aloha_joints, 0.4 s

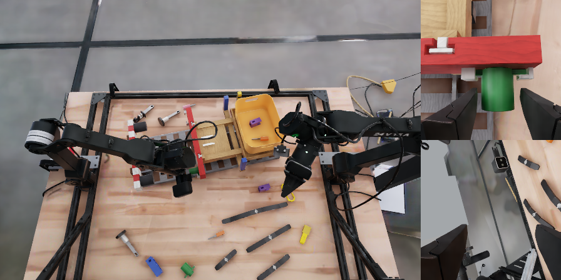R joints -5 61 55 -48 -51 46, -115 -208 255, -74 44 -50, 42 -27 -87, 57. L joints -4 97 62 -28 -10 -12, 3 68 95, 14 -47 -87, -98 -20 -5, 36. Camera -315 -10 1017, 43 1 -90, -1 -100 -1
[-0.073, 1.686, 1.077, -0.496, -0.168, -0.204, 0.45, -0.089, 1.058, 0.968, -0.844, -0.894, 0.795, 0.72]

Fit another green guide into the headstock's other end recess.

[-0.076, 1.671, 1.081, -0.518, -0.170, -0.209, 0.48, -0.089, 1.058, 0.968, -0.844, -0.894, 0.795, 0.73]
